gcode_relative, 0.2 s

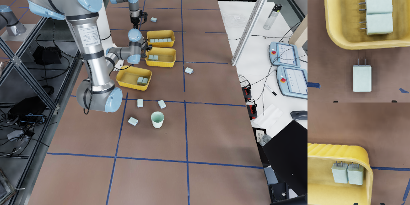R 301 -22 114, 11 56 -82, -99 5 -10, 36. L 204 236 74, 0 0 -100, 5 -100 0, 78. Camera 440 -1126 1017, -4 57 -82, 100 6 -1

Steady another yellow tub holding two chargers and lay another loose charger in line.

T1 G91 G1 X0.0 Y0.0 Z0.0 A-0.1 B0.1 C-0.1 S35.8
T2 G91 G1 X0.7 Y-0.3 Z-0.3 A0.0 B0.0 C0.0 S78.0
